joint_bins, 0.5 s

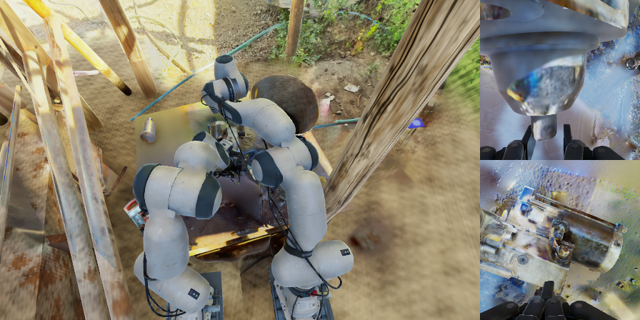R joints 7 42 16 -62 -10 107 -92, 739 2 272, 7 4 -100, 92 37 8, 0. L joints -35 17 15 -131 -50 146 22, 506 -15 102, 2 -39 -92, -3 -92 39, 32. Camera -163 3 1209, 56 -4 -83, -10 -99 -3

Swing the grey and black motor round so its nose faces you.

128 128 128 128 128 128 128 1 128 128 128 128 128 128 128 92
